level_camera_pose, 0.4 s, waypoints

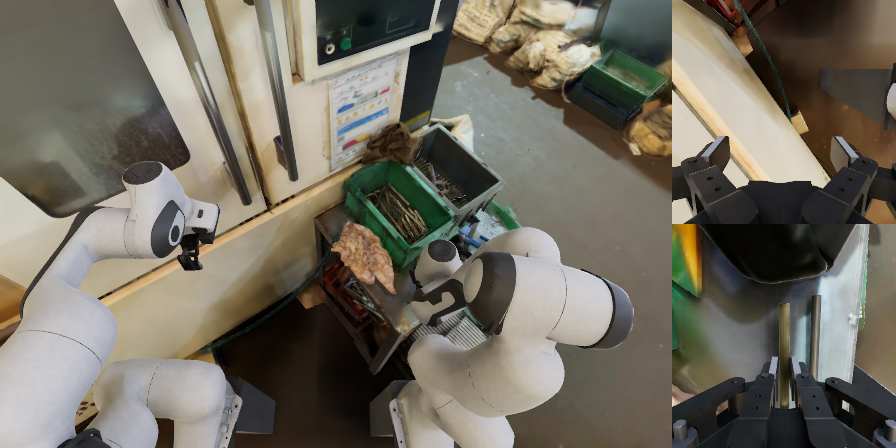R 296 1097 417, 7 100 5, 58 0 -81, 9. L -344 823 422, 1 100 2, -2 2 -100, 85. Camera 1138, 1 85 53, 100 -1 0
R574774354507600505558500419009 L414706355501600502498502400085

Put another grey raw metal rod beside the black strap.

R574777356507600505556501417000
